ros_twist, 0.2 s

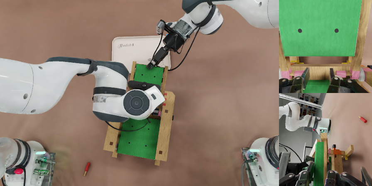R 342 -23 206, -67 68 -29, 36 -5 -93, 26. L 173 11 134, 21 -5 -98, -19 -98 0, 40. Camera -82 7 1034, 35 2 -94, -1 -100 -2

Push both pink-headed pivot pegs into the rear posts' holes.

right_twist: {linear: {x: 0.000, y: 0.000, z: 0.000}, angular: {x: 0.00, y: 0.00, z: 0.00}}
right_gripper: {position: 0.000}
left_twist: {linear: {x: 0.000, y: 0.000, z: 0.000}, angular: {x: 0.01, y: 0.01, z: 0.01}}
left_gripper: {position: 0.045}
